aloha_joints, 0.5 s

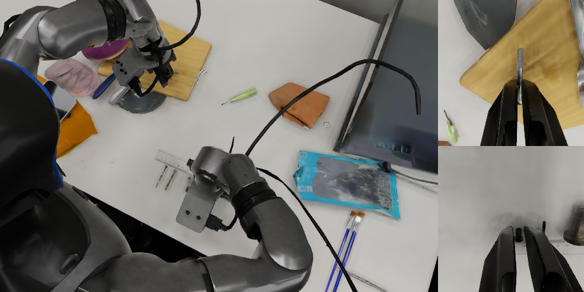R joints -64 -45 74 -5 -37 -36 69, 206 -86 12, 0 -1 -100, -19 98 -1, 10. L joints -103 33 -131 47 59 -51 17, 345 141 33, 12 -6 -99, 43 90 0, 4. Camera 68 -202 756, 28 21 -94, 60 -80 0
[-1.794, 0.583, -2.292, 0.813, 1.037, -0.889, 0.289, 0.04, -1.111, -0.793, 1.289, -0.091, -0.654, -0.623, 1.197, 0.12]

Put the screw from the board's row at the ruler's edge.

[-1.842, 0.607, -2.286, 0.778, 1.024, -0.923, 0.279, 0.00, -1.134, -0.816, 1.281, -0.136, -0.605, -0.612, 1.233, 0.11]
